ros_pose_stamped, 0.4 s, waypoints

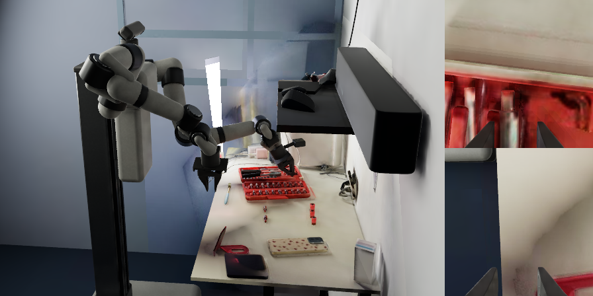R 302 -285 154, 0 16 -99, 100 -1 0, 22. L 563 169 28, 51 16 -85, 29 -96 0, 23. Camera 489 -1752 825, -10 93 -34, 99 10 0
right_pose: {position: {x: 0.3021, y: -0.2849, z: 0.1539}, orientation: {x: -0.707, y: -0.703, z: -0.058, w: 0.059}}
right_gripper: {position: 0.0220}
left_pose: {position: {x: 0.5630, y: 0.1691, z: 0.0283}, orientation: {x: -0.951, y: -0.143, z: -0.272, w: 0.041}}
left_gripper: {position: 0.0229}

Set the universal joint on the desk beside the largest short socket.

right_pose: {position: {x: 0.3023, y: -0.2849, z: 0.1539}, orientation: {x: -0.706, y: -0.703, z: -0.058, w: 0.059}}
right_gripper: {position: 0.0232}
left_pose: {position: {x: 0.5613, y: 0.1696, z: 0.0255}, orientation: {x: -0.951, y: -0.144, z: -0.273, w: 0.038}}
left_gripper: {position: 0.0000}
